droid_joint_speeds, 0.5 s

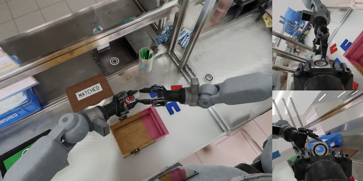R joints 10 26 -98 107 87 38 -25, 407 -56 224, 42 91 -1, 85 -40 -34, 54. L joints 11 -29 50 -116 -1 -9 22, 406 -45 228, 20 -88 -42, -55 25 -79, 52. Camera 129 85 988, 37 -17 -91, -42 -91 0

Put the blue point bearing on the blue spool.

[-0.08, -0.22, 0.08, 0.01, -0.05, -0.04, -0.17, 0.35, 0.00, 0.04, 0.00, 0.03, -0.01, -0.06, 0.00, 0.61]
